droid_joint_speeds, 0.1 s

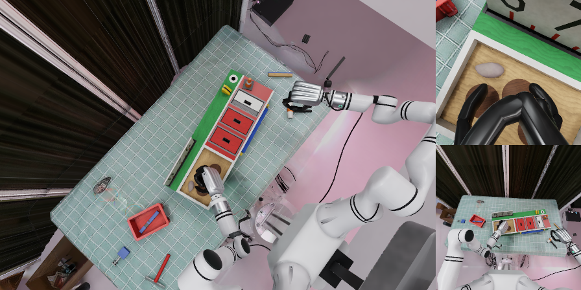R joints -3 -55 30 -90 -123 50 26, 332 -364 166, 6 60 -80, 91 29 29, 0, tips -17 96 110, -40 96 142, -31 77 82, -45 76 74, -65 69 67. L joints -90 -98 12 -103 18 82 85, 432 68 113, 33 24 -91, 59 -81 0, 51, tips 23 89 126, 46 129 146, 39 79 96, 49 70 65, 58 73 48. Camera 351 26 1123, 10 -11 -99, -77 -63 -1

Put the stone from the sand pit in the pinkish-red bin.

[0.00, 0.00, -0.01, 0.00, 0.00, 0.01, 0.00, 1.00, 0.000, 0.000, 0.000, 0.000, 0.000, 0.000, 0.000, 0.000, 0.000, 0.000, 0.000, 0.000, 0.000, 0.000, 0.000, 0.23, 0.03, 0.24, 0.06, 0.32, 0.03, -0.17, 0.51, 0.000, 0.000, 0.000, 0.000, 0.000, 0.000, 0.000, 0.000, 0.000, 0.000, 0.000, 0.000, 0.000, 0.000, 0.000]
